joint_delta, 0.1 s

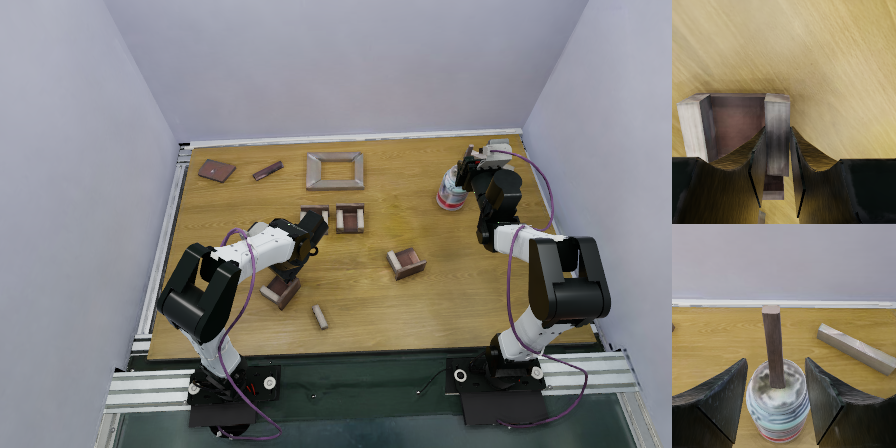R joints 0 93 43 50 -2 1, 483 -298 201, 100 4 -2, 4 -100 0, 46. L joints -36 97 58 -49 -33 -88, 271 193 41, 32 42 -85, 81 -59 1, 17. Camera -171 49 970, 53 0 -85, -4 -100 -2

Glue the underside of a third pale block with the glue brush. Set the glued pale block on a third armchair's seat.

R497468486462492500501 L495511500499500503483
